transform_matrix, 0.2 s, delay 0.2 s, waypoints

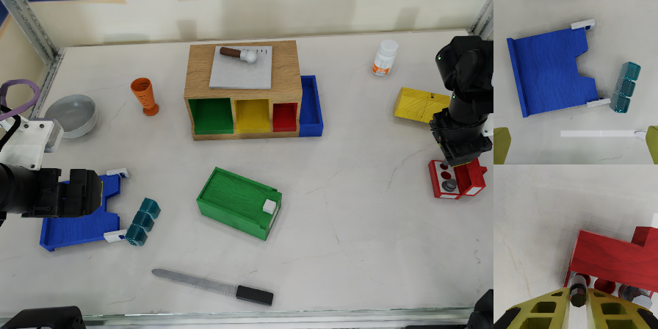R 329 -356 53, 4 -25 -97, -99 -13 0, 9. L 199 315 181, 41 3 -91, -1 -100 -4, 93. Camera -41 14 619, 54 4 -84, -1 -100 -5
right matrix: 0.126 -0.991 0.037 0.329 -0.960 -0.131 -0.248 -0.356 0.251 -0.005 -0.968 0.053; gripper: 0.009
left matrix: 0.910 -0.009 0.415 0.199 -0.026 -0.999 0.034 0.315 0.414 -0.041 -0.909 0.181; gripper: 0.093

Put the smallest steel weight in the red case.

right matrix: 0.129 -0.991 0.036 0.324 -0.960 -0.134 -0.248 -0.356 0.251 -0.002 -0.968 0.051; gripper: 0.000
left matrix: 0.912 -0.006 0.410 0.198 -0.022 -0.999 0.036 0.315 0.409 -0.042 -0.911 0.180
